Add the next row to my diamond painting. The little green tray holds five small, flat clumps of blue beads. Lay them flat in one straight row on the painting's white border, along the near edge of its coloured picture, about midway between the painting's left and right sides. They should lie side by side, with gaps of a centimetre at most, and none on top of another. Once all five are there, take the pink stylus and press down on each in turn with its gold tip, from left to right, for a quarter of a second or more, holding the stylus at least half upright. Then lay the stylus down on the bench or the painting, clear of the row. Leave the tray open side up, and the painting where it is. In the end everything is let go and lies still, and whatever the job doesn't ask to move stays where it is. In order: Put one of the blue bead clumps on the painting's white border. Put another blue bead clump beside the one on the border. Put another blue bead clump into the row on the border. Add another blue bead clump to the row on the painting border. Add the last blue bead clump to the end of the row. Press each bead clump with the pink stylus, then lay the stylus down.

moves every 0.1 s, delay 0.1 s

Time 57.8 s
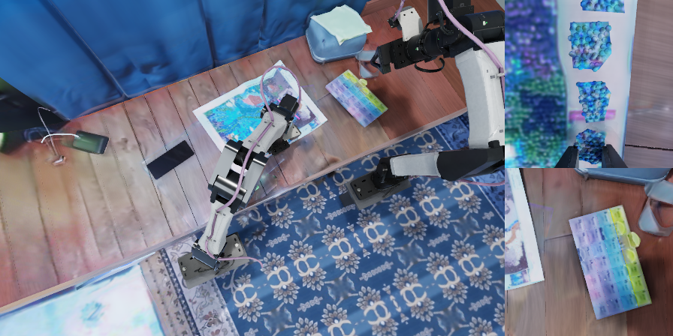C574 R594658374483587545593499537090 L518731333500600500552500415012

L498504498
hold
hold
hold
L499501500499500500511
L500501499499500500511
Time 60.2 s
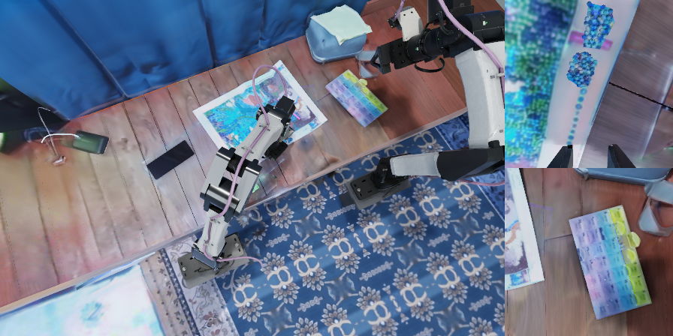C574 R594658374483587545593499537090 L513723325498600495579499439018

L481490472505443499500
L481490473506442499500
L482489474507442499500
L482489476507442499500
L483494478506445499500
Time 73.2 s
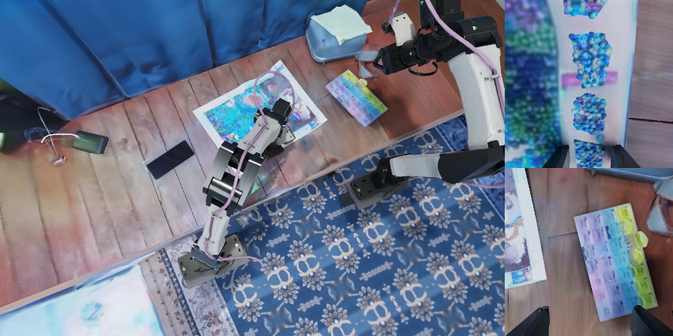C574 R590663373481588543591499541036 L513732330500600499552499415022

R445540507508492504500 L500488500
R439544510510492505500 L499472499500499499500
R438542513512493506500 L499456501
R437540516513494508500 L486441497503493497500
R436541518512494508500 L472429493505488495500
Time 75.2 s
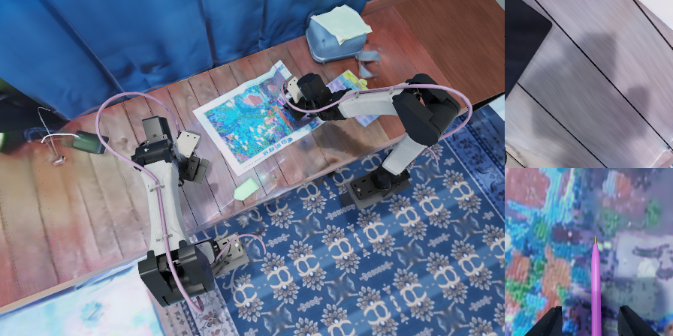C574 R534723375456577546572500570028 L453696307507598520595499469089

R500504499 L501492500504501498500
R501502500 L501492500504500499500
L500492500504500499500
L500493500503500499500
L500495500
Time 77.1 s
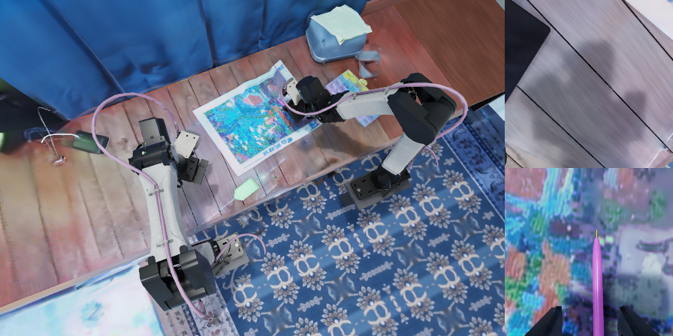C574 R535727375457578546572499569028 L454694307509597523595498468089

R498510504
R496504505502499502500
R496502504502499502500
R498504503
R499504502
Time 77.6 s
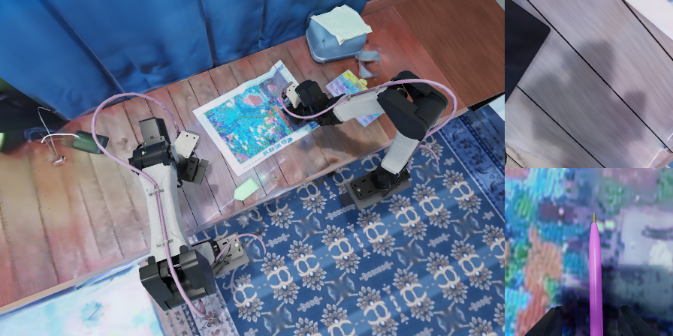C574 R535732375457577546573499569028 L454694307509597523595498468089

R499503502
R500503501
R500503500
R501503500
R501503500
R501503500
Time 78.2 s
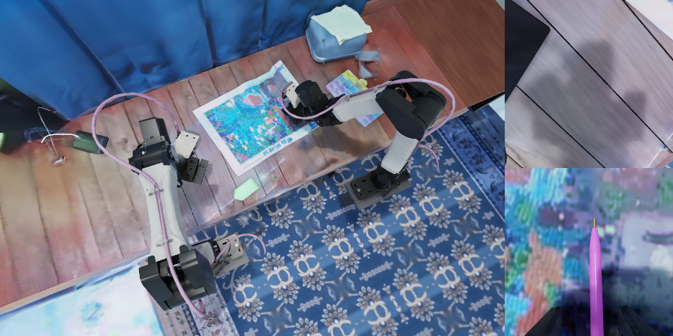C574 R535732375456576547573500569028 L454695307509597523595498468089

R501503500
R501503499
R501503499
R502503499
R502503499
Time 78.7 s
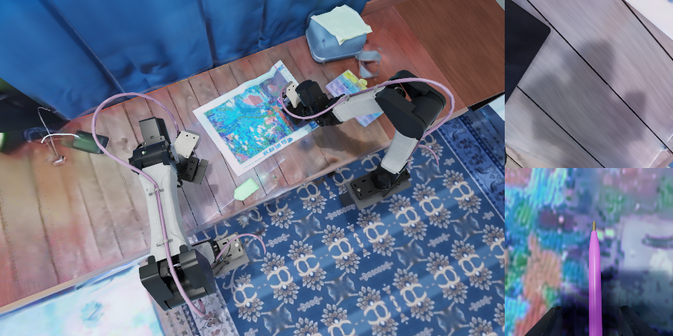C574 R534732376455576547572500569028 L454695307509597523595498468089

R502503499
R502503498
R501503498
R501503498
R502503498
R502503499
R502503499
R501502498
R501502498499500499472
R502501499499500499472
R503501500499501499489
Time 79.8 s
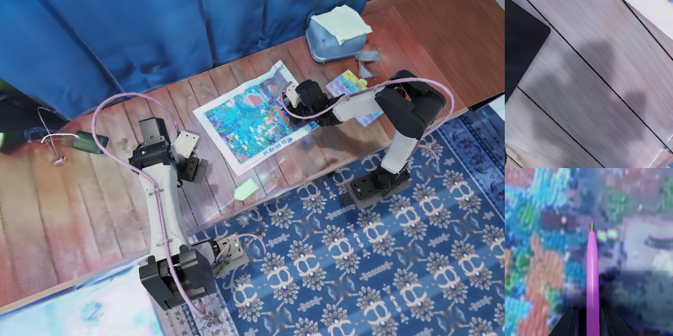C574 R534732376455576547572500570008 L454695307509597523595498468089

R503501499499501499495
R503501499499501499495
R503501499499501499495
R503501499
R502501499
R502499499
R501496500
R501490500
R501484500
R501476499499494497495
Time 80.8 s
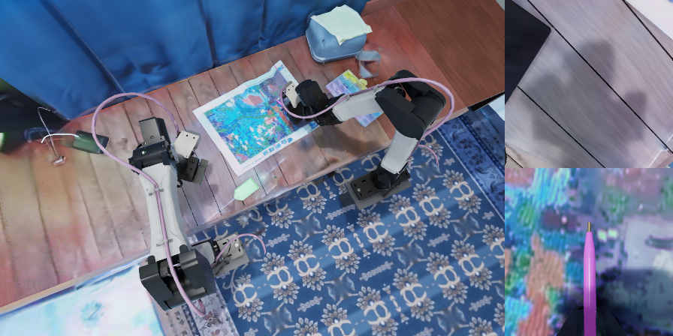C574 R534732376455577546572500570006 L454695307509597523595498468089

R500467500498488496495
R496458497496478493495
R489449495495470493495
R479446483494461492495
R476451470494455490495
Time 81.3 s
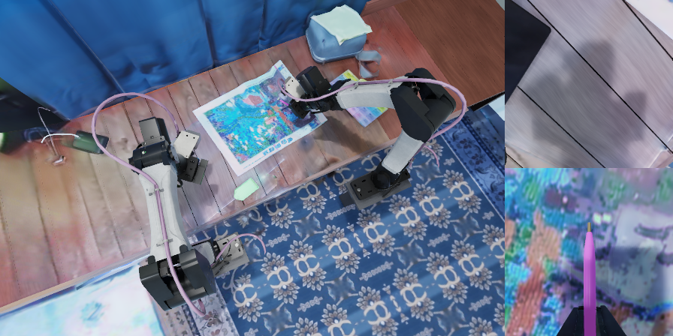C574 R537725375461587531560498580006 L454695307509597523595498468089

R477467456493451486495
R477481447493448483495
R478494444495447480495
R481498446497446478495
R483494451501448479495
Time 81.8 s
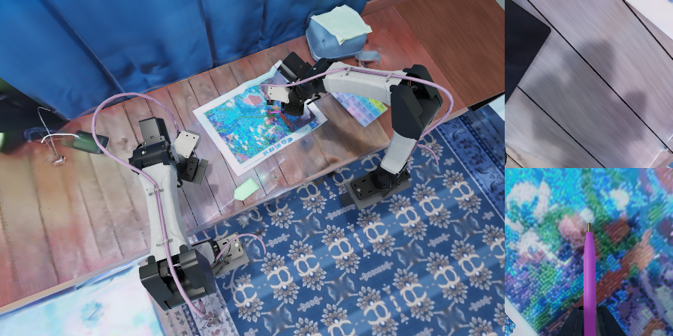C574 R528716362473596503506499600006 L454695307509597523595498468089

R484491458505449481495
R488491465508453483495
R490492471509456485495
R492493478510461487495
R491492484510465489495
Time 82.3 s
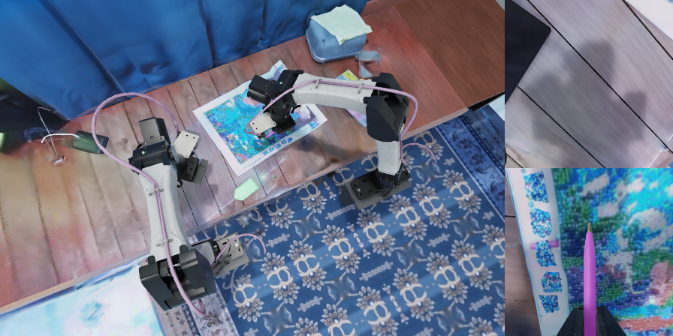C574 R522716346500600499448501585006 L454695307509597523595498468089

R492492490507475494495
R491492494505484498495
R493492498503492501495
R491492500502495503495
R489493499501496504495
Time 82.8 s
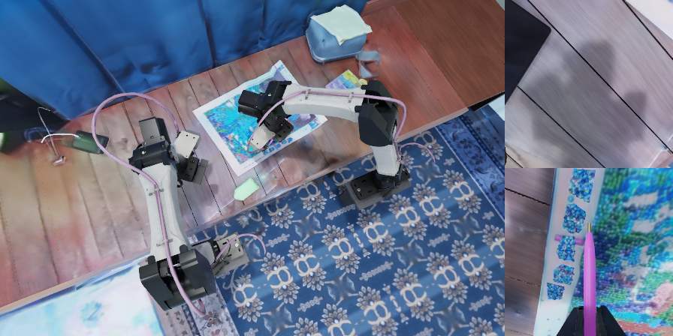C574 R522716342510599505429504570006 L454695307509597523595498468089

R488493499501497504495
R488493499500497505495
R488493498500498505495
R490494498500498504495
R492495499501499504495
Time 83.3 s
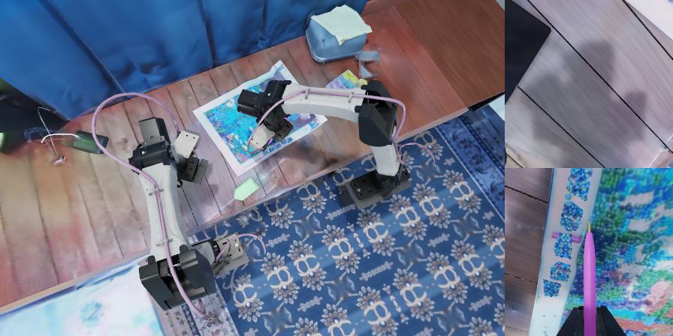C574 R521715342510599506428503569006 L454695307509597523595498468089

R494497499500499503495
R496498500
R498498500
R498498500
R499498500
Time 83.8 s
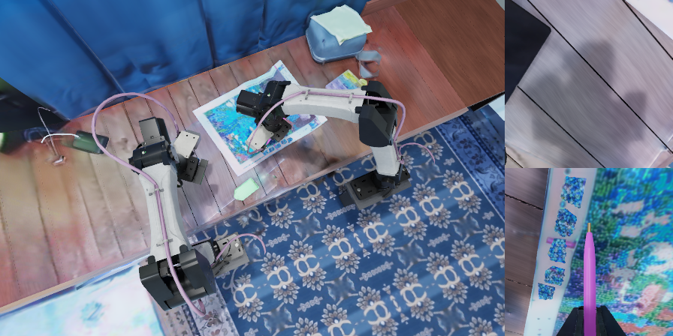C574 R519714342508599507427501568006 L454695307509597523595498468089

hold
hold
hold
hold
R501498501
R501498501
R501498501
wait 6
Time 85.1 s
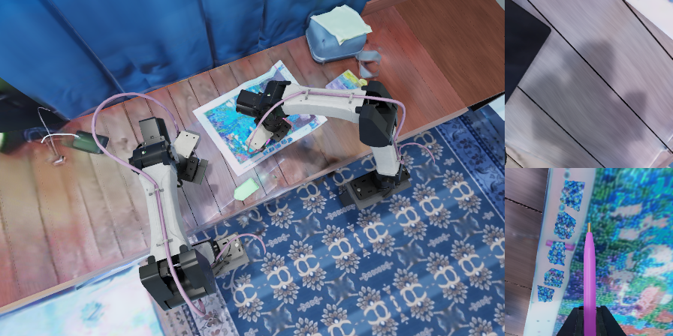C574 R519714342507600506427501568006 L454695307509597523595499468089

hold
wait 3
R499500496505499499495
R497500493509497499495
R494499488512496498495
R492498483514496498495
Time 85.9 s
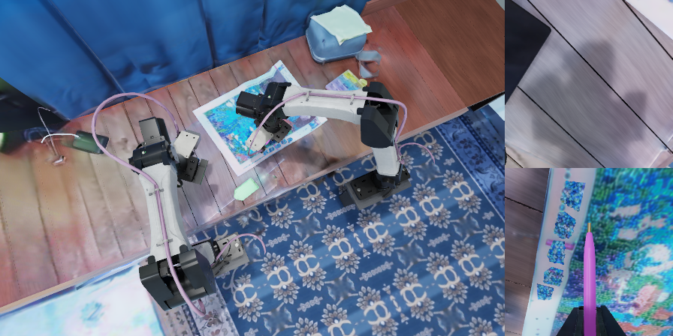C574 R519714341507599510425499566006 L454695307509597523595499468089

R492499487516497498495
R495499493517498499495
R500510501513500496495
R504520505508501494495
R503518506505502495495
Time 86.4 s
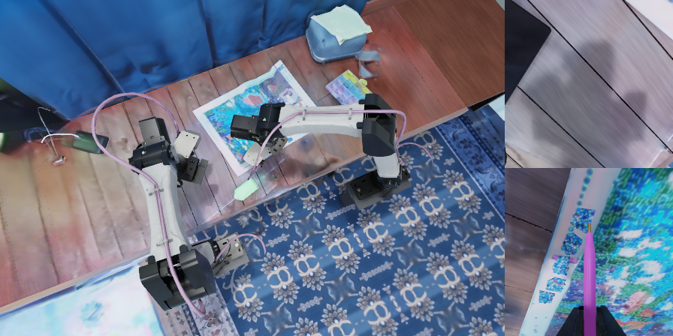C574 R516713335508597524420492559006 L454695307509597523595499468089

R503518504503502495495
R503518503502502495495
R504518502502502495495
R504517502502502495495
R503517502502502495495
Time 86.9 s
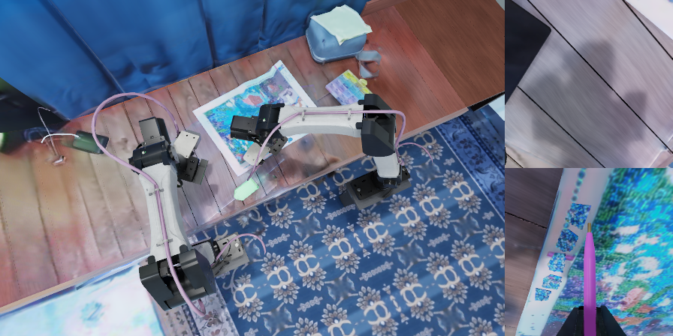C574 R516714336508596526420491560006 L454695307509597523595499468089

R503515502501502496495
R502509501
R501502500
hold
hold
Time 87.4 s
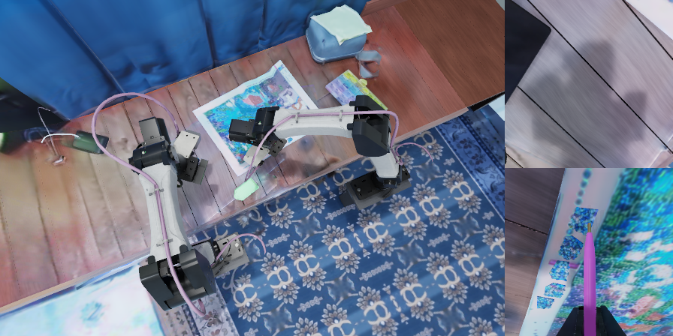C574 R517718336513595527421493561006 L454695307509597523595499468089

R501507499500499498495
R503515499499499495495
R503514499499499495495
R503511498499499496495
R501503499
R501503499
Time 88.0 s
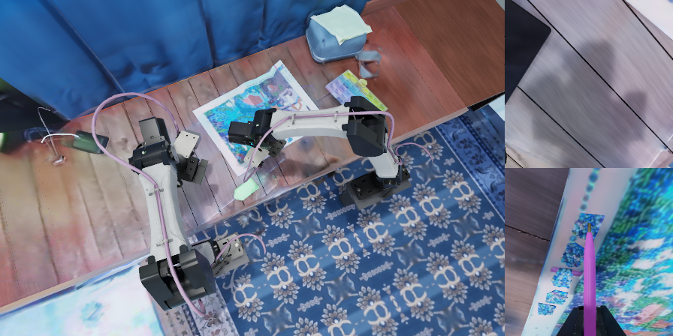C574 R518721336516595527421496561006 L454695307509597523595499468089

R501503499
R501503499
R501503499
R501503499
R501503499
R501503499
R501503499
R499494499500500502495
R497485500501500505495
R498479501501500506495
R498475502501501507495
R508475507501503506495
R518476513501505505495
R518484512500505502495
R511494510500504501495
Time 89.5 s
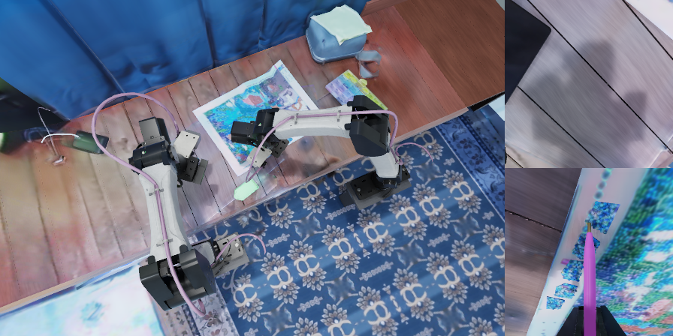C574 R521720337518595526422497562006 L454695307509597523595499468089

R502495505
R501494501
R500493501
R500493501
R499493501
R499493501
R499493501
R499493501
R499493501
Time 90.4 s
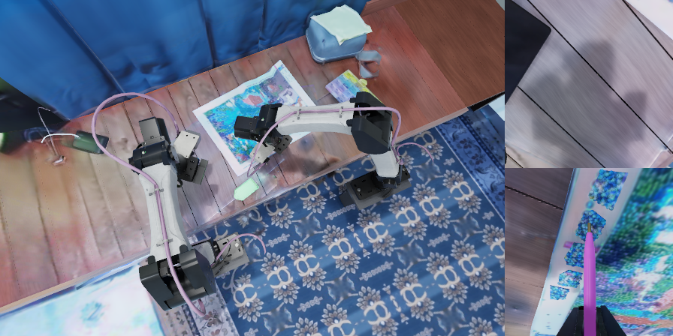C574 R523720339519595526423498564006 L454695307509597523595499468089

R498493501
R498493501
R498494501
R499497500
hold
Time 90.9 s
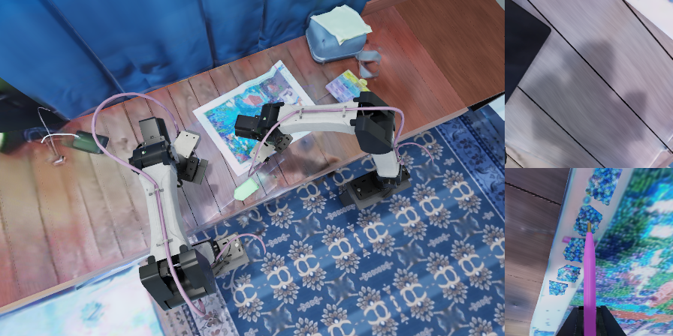C574 R523718339517595526423496564006 L454695307509597523595499468089

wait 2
R501507500499500498495
R503513499499500496495
R503513499499500496495
R503513499499500496495
R503513500499500496495
R503513499499500496495
R503511499499500496495
R502508499
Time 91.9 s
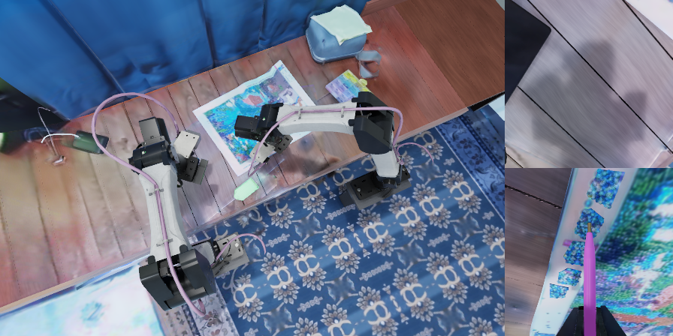C574 R523720339519595526423498564006 L454695307509597523595499468089

R501504500
R501503500
R501503500
R501503500
R498494500500500502495
R495485501501500505495
R496480502501500506495
R496475503502501508495
R507475509502503506495
R518476514501506505495
R518486513500505502495
R512497508500503499495
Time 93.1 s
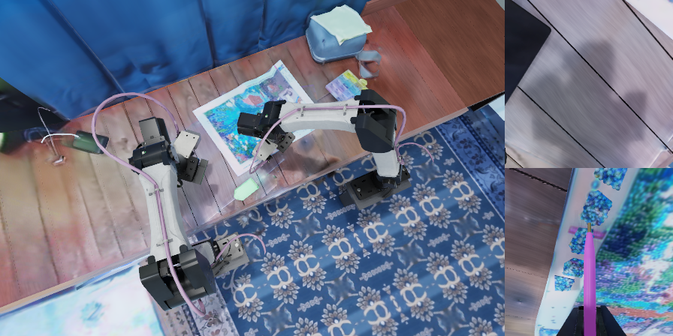C574 R527719341520595525426498567006 L454695307509597523595499468089

R503498501
R500497497
R499497497
R499496497
R499496497
R500496498
R500496499
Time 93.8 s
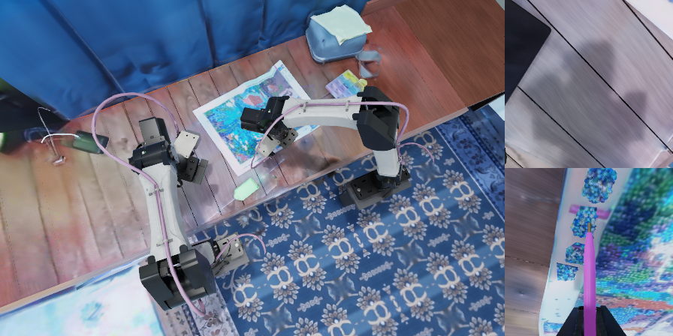C574 R529719343521595524427499569006 L454695307509597523595499468089

R501496500
R501496501
R501496501
R501497501
R500497501
R500497501
R500496501
R500497501
R499497501
R499497501
R499498501
hold
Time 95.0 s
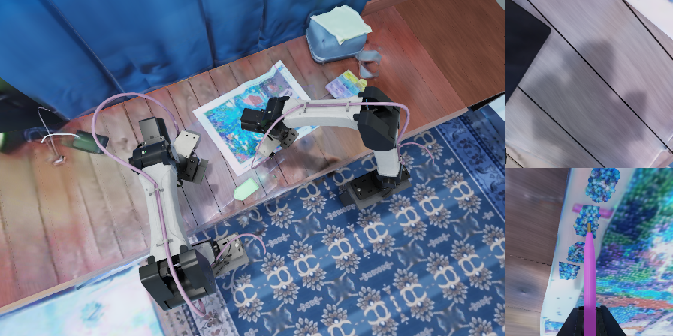C574 R529719342522595524427499568006 L454695307509597523595499468089

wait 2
R501505500499500499495
R502511499499500497495
R502511499499500497495
R502511499499500497495
R503511499499500497495
R503511499499500497495
R502511500499500497495
R501509500
R500506500
R500503500
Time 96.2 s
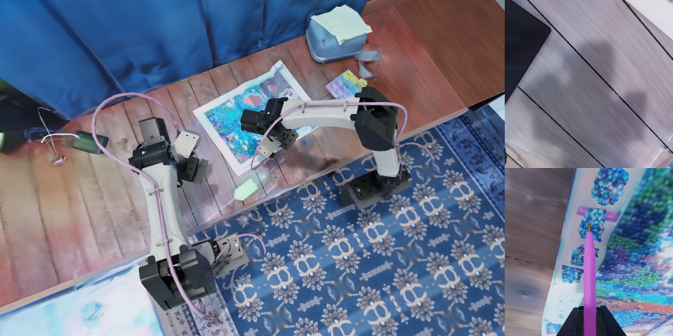C574 R530721342523594524427501568006 L454695307509597523595499468089

R500503500
R500503500
R500503500
R500503500
R497494501500500503495
R494485501501500506495
R494480502502500507495
R495475503502501509495
R505475510502504508495
R515476517502507506495
R516486514501506503495
R511497509500504500495
R504497502
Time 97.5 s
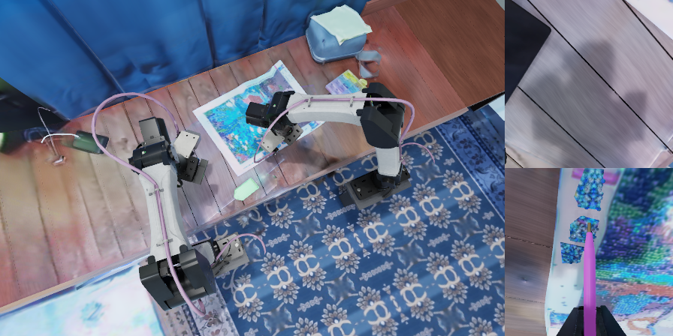C574 R533719346524594523430500572006 L454695307509597523595499468089

R499495499
R498495499
R499495499
R499495499
R499495499
R499495499
R499495499
R499495499
R498494500
R498494500
R498495501
R499495500
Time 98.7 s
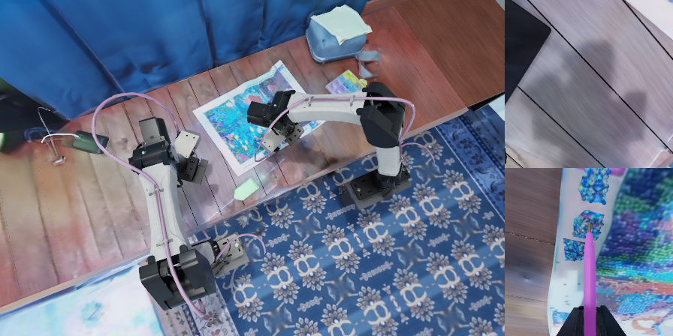C574 R535720346524594522431501573006 L454695307509597523595499468089

R499497500
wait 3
R501506500499500497495
R503512499498500495495
R503512499498500496495
R503512499498500496495
R502511499498500496495
R502511499498500496495
R502511499498500496495
